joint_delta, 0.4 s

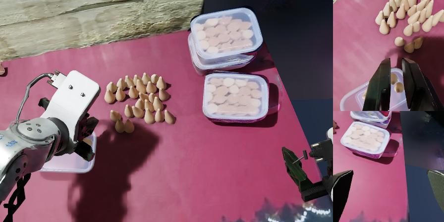R joints -27 -7 -21 -33 -49 69 79, 306 -206 144, 77 23 -60, 29 -96 1, 82. L joints -54 50 -33 5 -56 60 -2, 361 132 75, 52 -30 -80, -53 -85 -2, 13. Camera 115 3 746, 37 1 -93, 2 -100 0

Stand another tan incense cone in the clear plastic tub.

L358434338659614466300499
